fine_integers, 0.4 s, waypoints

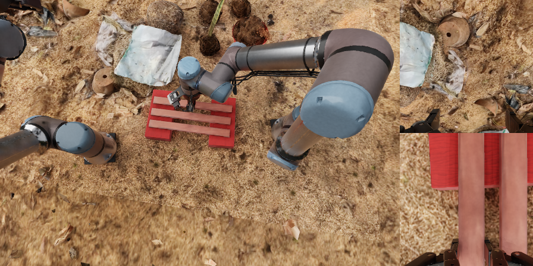R 161 -6 37, 0 0 -100, -98 21 0, 36. L 368 493 412, 49 -2 -87, 3 100 0, 88. Camera -243 -12 978, 27 -2 -96, -9 -100 -1
16135,-619,3656,-19667,24459,11,3555,36813,49341,41184,376,26290,-149,8758

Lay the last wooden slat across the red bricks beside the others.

16099,-564,3531,-19648,24479,39,4890,36814,49340,41186,375,26290,-149,8760
